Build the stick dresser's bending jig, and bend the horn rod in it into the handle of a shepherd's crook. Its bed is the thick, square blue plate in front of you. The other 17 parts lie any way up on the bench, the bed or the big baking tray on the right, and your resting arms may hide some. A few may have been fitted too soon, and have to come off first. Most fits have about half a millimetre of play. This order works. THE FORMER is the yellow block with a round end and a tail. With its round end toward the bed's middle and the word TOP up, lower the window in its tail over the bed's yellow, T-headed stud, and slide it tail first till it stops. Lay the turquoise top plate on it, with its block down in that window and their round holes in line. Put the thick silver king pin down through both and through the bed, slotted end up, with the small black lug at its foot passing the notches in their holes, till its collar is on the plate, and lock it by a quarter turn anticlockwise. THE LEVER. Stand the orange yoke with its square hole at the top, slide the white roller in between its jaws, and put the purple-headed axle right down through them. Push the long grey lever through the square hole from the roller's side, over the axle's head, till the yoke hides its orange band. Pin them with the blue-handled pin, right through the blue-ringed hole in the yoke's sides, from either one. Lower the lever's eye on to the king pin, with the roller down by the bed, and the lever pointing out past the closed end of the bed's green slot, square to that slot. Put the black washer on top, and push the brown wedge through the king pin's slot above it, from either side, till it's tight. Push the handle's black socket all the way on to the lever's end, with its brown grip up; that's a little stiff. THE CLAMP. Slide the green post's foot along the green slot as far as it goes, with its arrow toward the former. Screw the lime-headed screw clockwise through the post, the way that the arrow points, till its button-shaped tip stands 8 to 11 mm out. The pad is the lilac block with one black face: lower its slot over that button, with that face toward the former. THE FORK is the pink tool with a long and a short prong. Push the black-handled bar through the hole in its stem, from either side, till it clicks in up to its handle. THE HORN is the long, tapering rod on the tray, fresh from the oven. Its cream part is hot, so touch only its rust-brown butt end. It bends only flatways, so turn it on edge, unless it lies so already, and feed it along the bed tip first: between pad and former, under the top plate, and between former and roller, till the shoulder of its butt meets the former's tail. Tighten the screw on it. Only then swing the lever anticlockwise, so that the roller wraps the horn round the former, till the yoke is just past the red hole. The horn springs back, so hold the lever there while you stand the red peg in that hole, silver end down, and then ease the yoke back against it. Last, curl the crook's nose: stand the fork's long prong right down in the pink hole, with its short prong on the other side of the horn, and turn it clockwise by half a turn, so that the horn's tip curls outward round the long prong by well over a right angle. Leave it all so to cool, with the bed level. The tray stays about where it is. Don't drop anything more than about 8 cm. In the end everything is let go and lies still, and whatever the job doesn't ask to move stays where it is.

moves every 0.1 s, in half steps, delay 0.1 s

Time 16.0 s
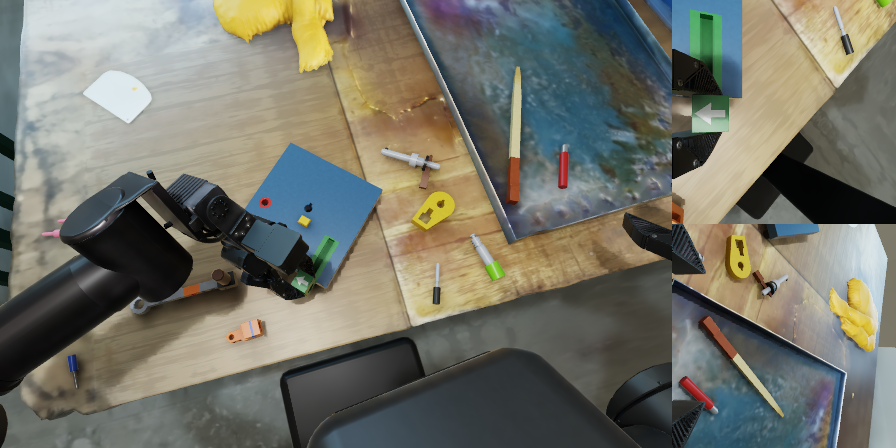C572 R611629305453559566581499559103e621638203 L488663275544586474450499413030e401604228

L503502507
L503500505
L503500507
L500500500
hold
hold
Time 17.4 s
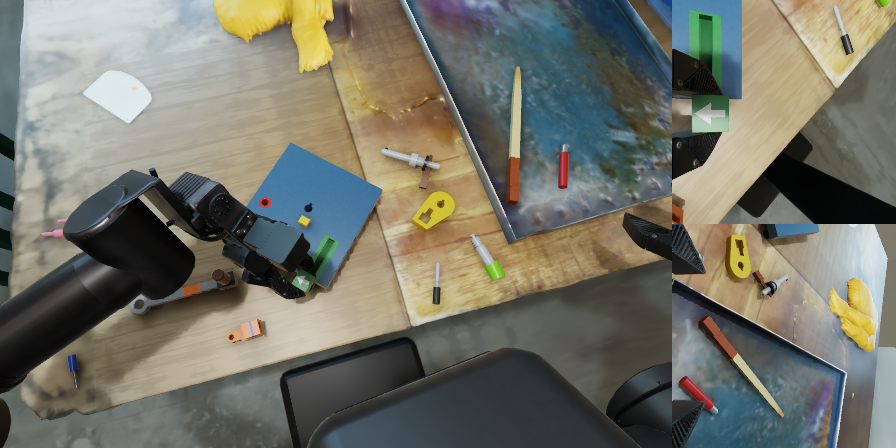C572 R611629305453559566581499559103e621638203 L488663275544586473450498414030e401604229

hold
hold
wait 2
L498500501
hold
hold
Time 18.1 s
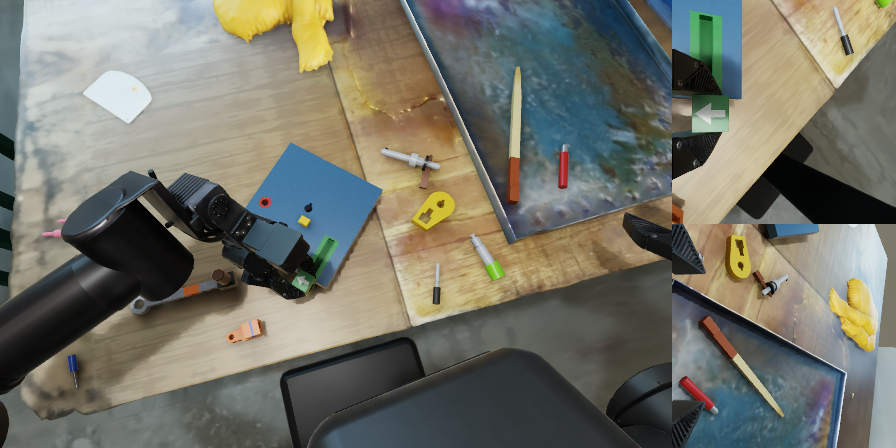C572 R611629305453559566581499559103e621638203 L488663275544586474450499413030e401604228

L500500502
L501500504
L503500505
L503500505
L503500505
hold
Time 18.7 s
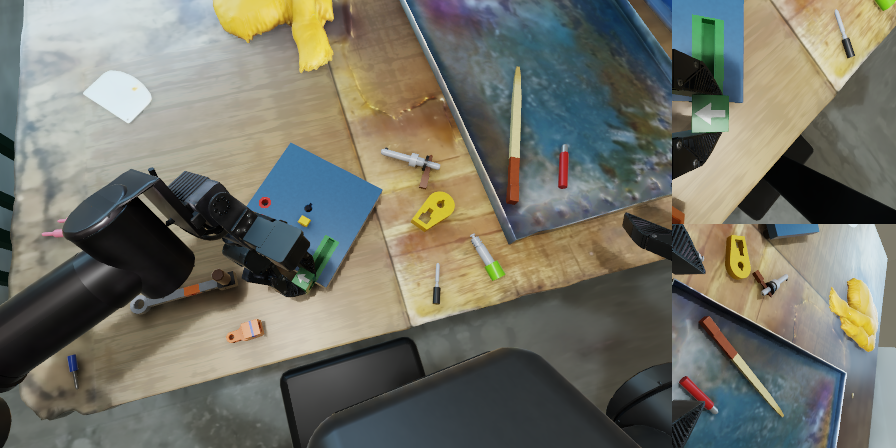C572 R611629305453559566581499559103e621638203 L488663276544586474450499413030e401604229

L503500503
L503500503
L503500503
L503500503
L503500503
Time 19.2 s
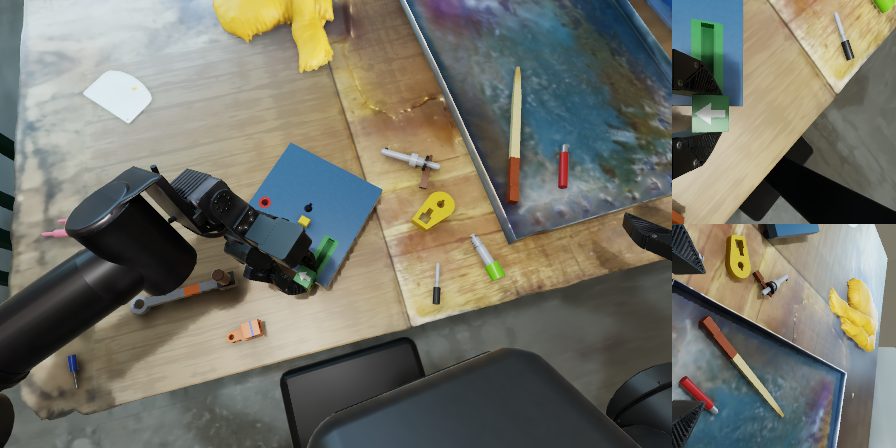C572 R611629305453559566581499559103e621638203 L488663277544586474450499413030e402604230

hold
L501500502
L501500502
L503500503
L503500503
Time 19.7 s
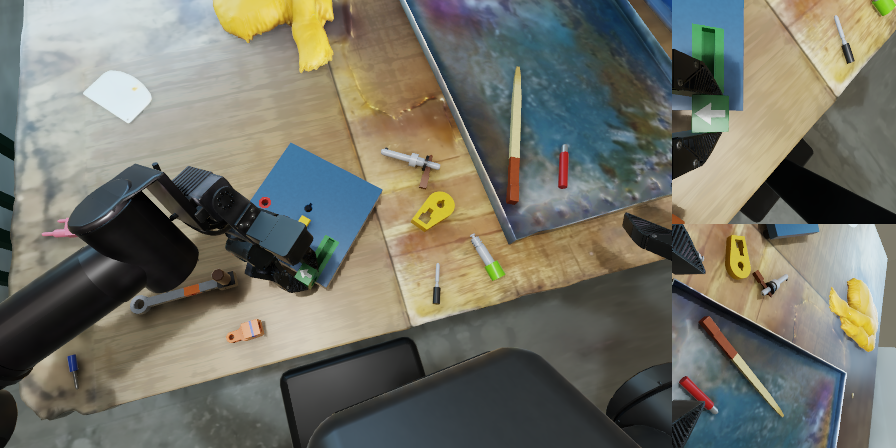C572 R611629305453559566581499559103e621638203 L489663278544586474450499413030e402605231

L503500503
hold
hold
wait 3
L506500508
L512500519
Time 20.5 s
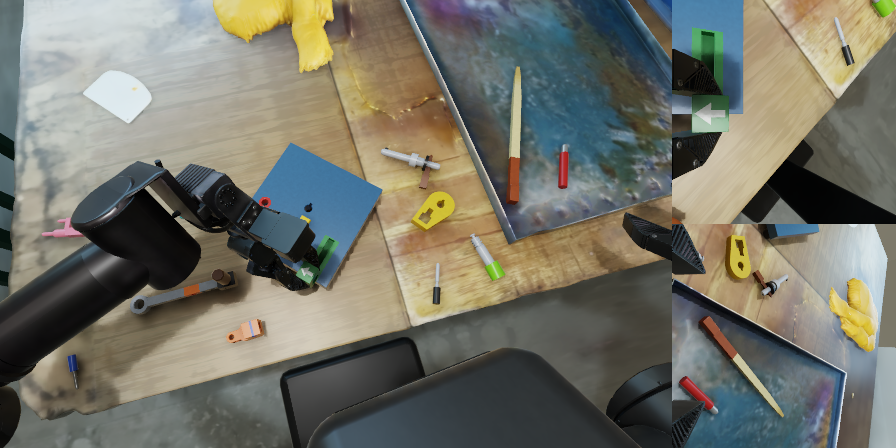C572 R611629305453559566581499559103e621638203 L490663279544586474450499413030e403605232

L513500522
L512500519
L510500519
L510500517
L509500514
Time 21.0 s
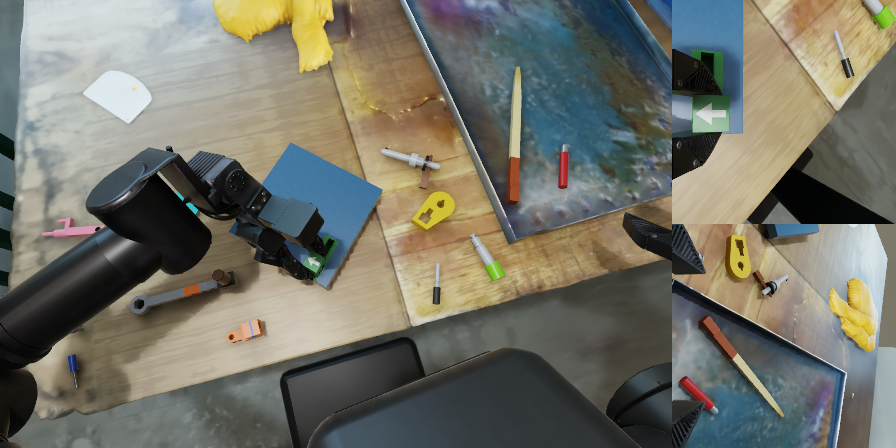C572 R611629305453559566581499559103e621638203 L492663284544586474450499413030e406606236

L507500514
L507500512
L507500512
L506500512
L506500510
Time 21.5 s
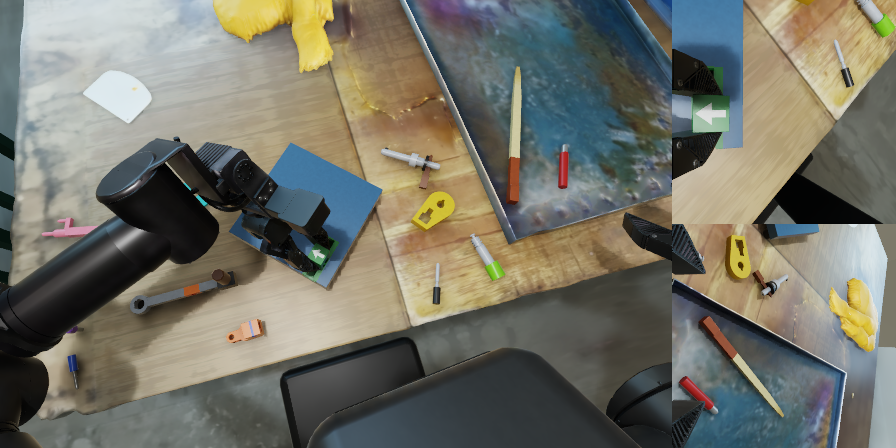C572 R611629305453559566581499559103e621638203 L494663287544586474450499413030e408606239

L506500510
L504500507
L503500505
L503500505
L503500507
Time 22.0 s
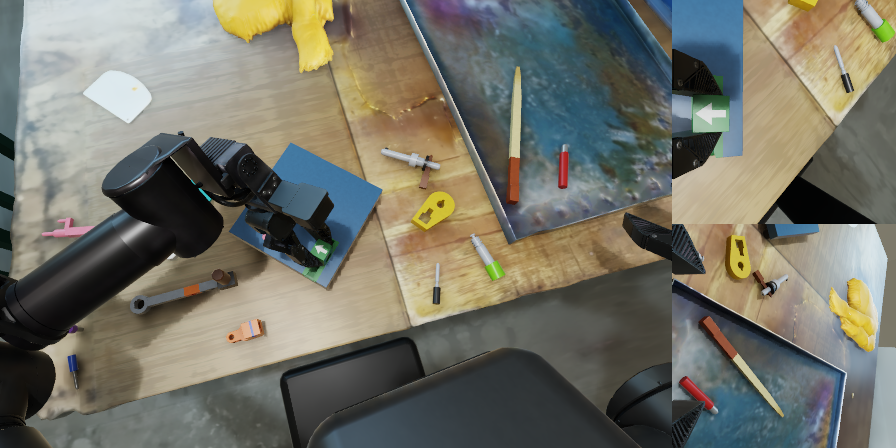C572 R611629305453559566581499559103e621638203 L495663288544586474450499413030e409606241

L503500507
L503500505
L503500505
L503500505
L503500505
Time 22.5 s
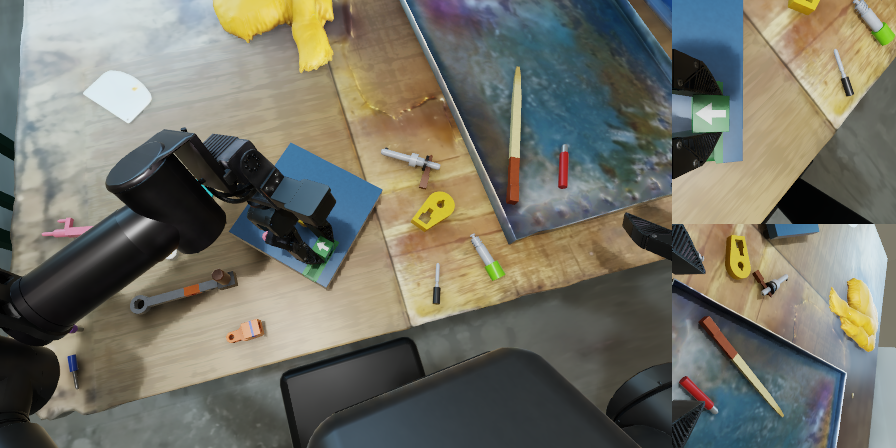C572 R611629305453559566581499559103e621638203 L496663290544586474450499413030e410606242

L503500505
L503500505
L503500505
L503500505e502490509
L503500505e502490509
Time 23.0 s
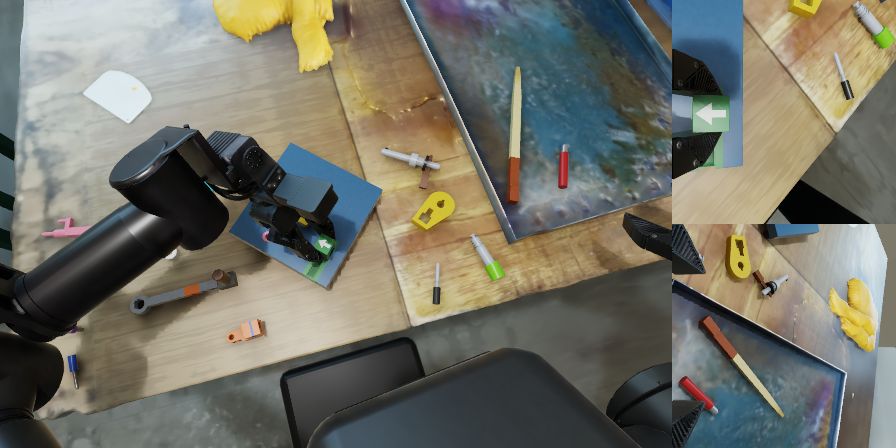C572 R611629305453559566581499559103e621638203 L497663291544586474450499413030e411606243

L501500504
hold
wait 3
L501500502
L503500505
L503500505
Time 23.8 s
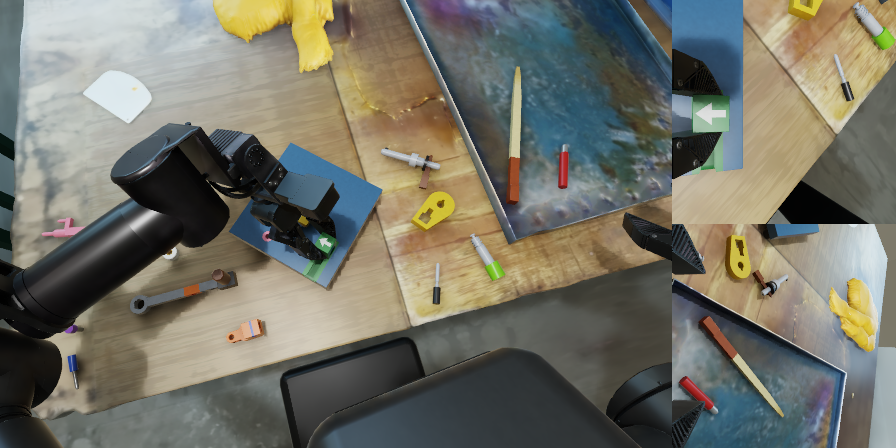C572 R611629305453559566581499559103e621638203 L497663292544586474450499413030e411605244

L503500505
hold
L501500502
L501500502
L503500505
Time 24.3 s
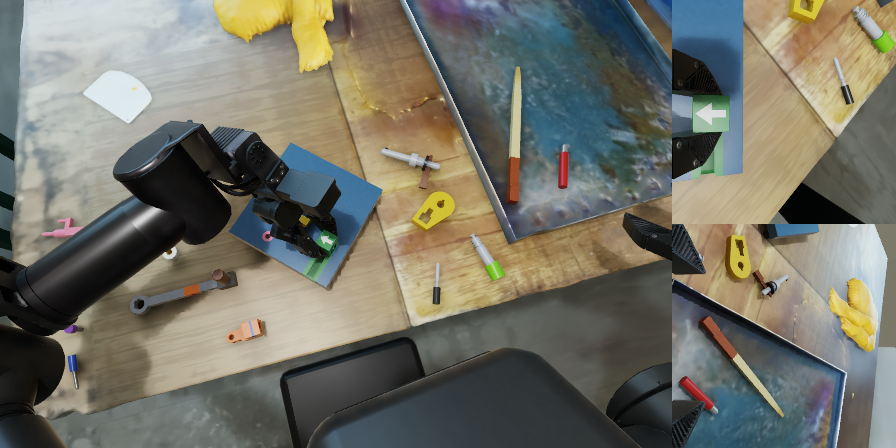C572 R611629305453559566581499559103e621638203 L497663293544586474450499413030e412605244

L503500505
hold
L503500503
L503500505
L504500507
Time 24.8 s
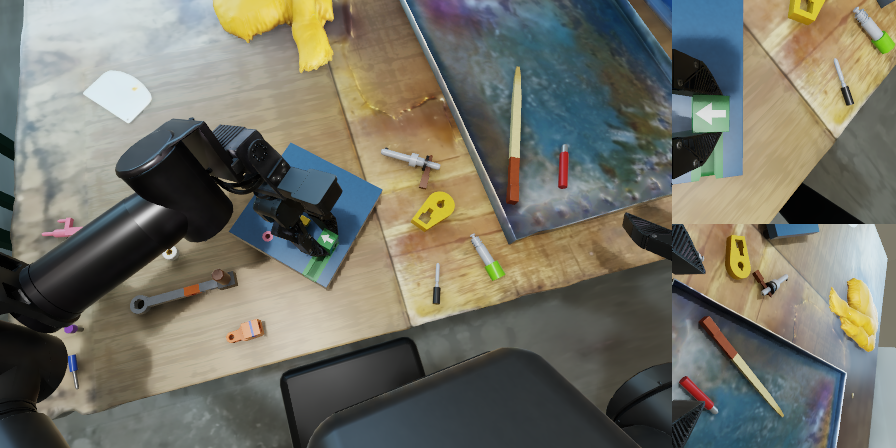C572 R611629305453559566581499559103e621638203 L498663293544586473450498413030e413605245

L500500500
L500500500500500500500
hold
hold
hold
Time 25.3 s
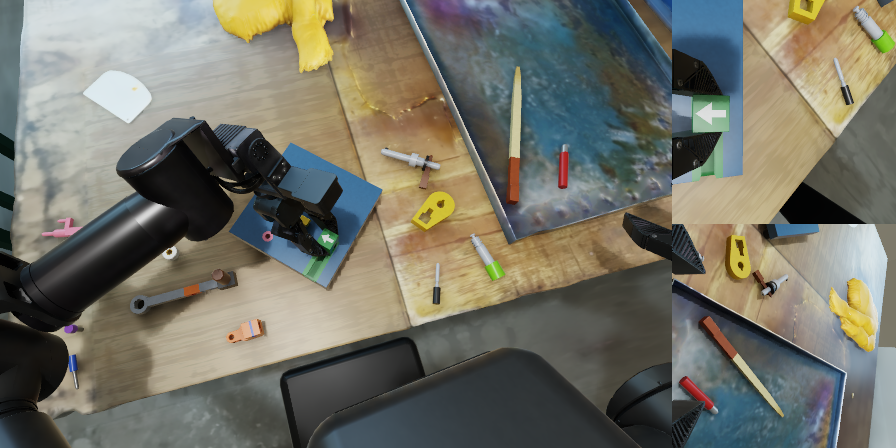C572 R611629305453559566581499559103e621638203 L498663293544586473450498414030e413605245

hold
L500500500500500500522
L500500500500500500522
L500500500500500500517
L500500500500500500506
